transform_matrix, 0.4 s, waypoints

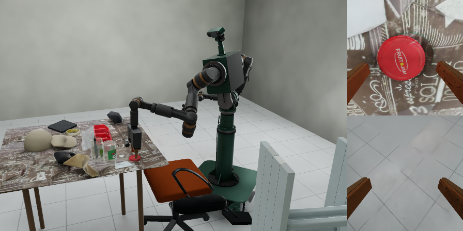R 573 -419 -183, 66 -1 -75, -5 -100 -3, 72. L 243 855 35, 2 4 -100, 75 -66 -1, 72. Base. Head 58 40. Camera -704 2179 846, 44 -83 -34, -88 -47 0
right matrix: 0.752 -0.045 0.657 0.573 -0.051 -0.999 -0.010 -0.419 0.657 -0.026 -0.753 -0.183; gripper: 0.072
left matrix: 0.663 0.748 0.020 0.243 0.747 -0.663 0.037 0.855 0.041 -0.010 -0.999 0.035; gripper: 0.072
base: 0.000 0.000 0.000
head: 1.014 0.695

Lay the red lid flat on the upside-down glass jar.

right matrix: 0.753 -0.045 0.656 0.573 -0.051 -0.999 -0.010 -0.419 0.656 -0.026 -0.755 -0.183
left matrix: 0.665 0.747 0.022 0.242 0.746 -0.665 0.039 0.855 0.044 -0.009 -0.999 0.015
head: 1.012 0.697
